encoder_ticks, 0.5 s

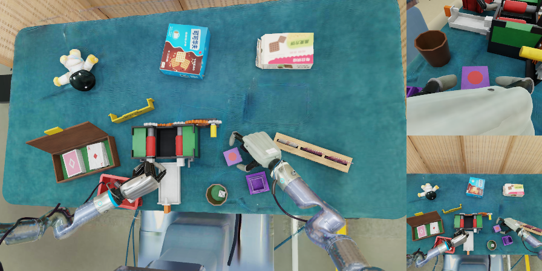R joints 29 -82 18 -68 -122 39 57, 366 -196 64, -28 78 -56, 94 34 0, 61, tips -8 91 125, -19 147 141, -25 92 89, -46 87 89, -60 89 72. L joints -40 -97 5 -76 105 61 85, 338 85 59, 53 1 -85, 0 -100 -1, 18, tips 23 95 109, 48 124 131, 43 85 81, 56 87 66, 71 88 55. Camera 342 -253 906, 10 19 -98, 1 -98 -19
2373,1114,2253,1276,659,2487,2698,61,-8,91,125,-19,147,141,-25,92,89,-46,87,89,-60,89,72,1598,940,2110,1189,3243,2737,3015,18,23,95,109,48,124,131,43,85,81,56,87,66,71,88,55

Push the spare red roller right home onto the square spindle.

2391,1050,2224,1384,637,2533,2735,64,-8,91,125,-19,147,141,-25,92,89,-46,87,89,-60,89,72,1597,942,2107,1184,3239,2731,3023,33,24,95,111,48,129,133,43,85,81,56,87,66,71,88,55
